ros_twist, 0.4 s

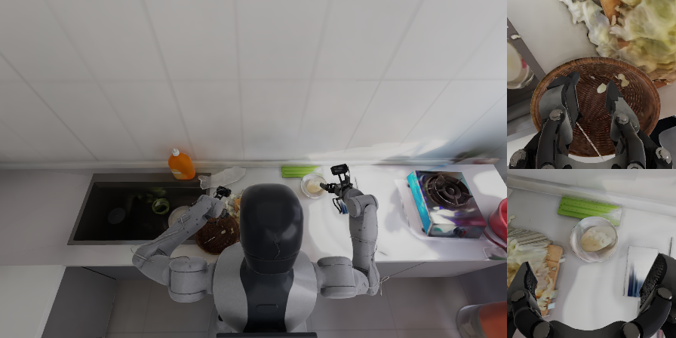R 459 -352 292, 78 20 -59, 24 -97 -2, 121. L 367 187 119, 25 -12 -96, -39 -92 1, 28. Camera -147 36 1379, 53 -1 -85, -1 -100 0

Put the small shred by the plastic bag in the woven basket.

right_twist: {linear: {x: 0.000, y: 0.000, z: 0.000}, angular: {x: 0.00, y: 0.00, z: 0.00}}
right_gripper: {position: 0.121}
left_twist: {linear: {x: 0.236, y: -0.023, z: -0.031}, angular: {x: 0.02, y: 0.03, z: 0.75}}
left_gripper: {position: 0.029}
